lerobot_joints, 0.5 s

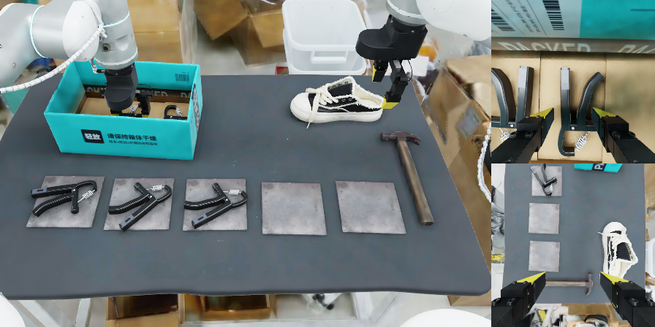R joints -16 67 16 102 -75 -5 38, 839 -336 249, 1 1 -100, 100 1 1, 85. L joints 88 42 12 53 84 10 80, 971 270 38, 0 -1 -100, 5 100 -1, 61. Camera 141 -4 849, 63 -3 -77, -2 -100 2
{"right_j1.pos": -15.8, "right_j2.pos": 67.2, "right_j3.pos": 15.6, "right_j4.pos": 102.1, "right_j5.pos": -74.7, "right_j6.pos": -4.6, "right_j7.pos": 38.4, "right_grip.pos": 100, "left_j1.pos": 88.5, "left_j2.pos": 42.2, "left_j3.pos": 12.1, "left_j4.pos": 53.3, "left_j5.pos": 84.1, "left_j6.pos": 9.7, "left_j7.pos": 80.4, "left_grip.pos": 71}

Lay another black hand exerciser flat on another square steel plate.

{"right_j1.pos": -15.8, "right_j2.pos": 67.2, "right_j3.pos": 15.6, "right_j4.pos": 102.1, "right_j5.pos": -74.7, "right_j6.pos": -4.6, "right_j7.pos": 38.4, "right_grip.pos": 100, "left_j1.pos": 86.7, "left_j2.pos": 41.8, "left_j3.pos": 14.1, "left_j4.pos": 52.7, "left_j5.pos": 84.5, "left_j6.pos": 10.8, "left_j7.pos": 80.5, "left_grip.pos": 24}
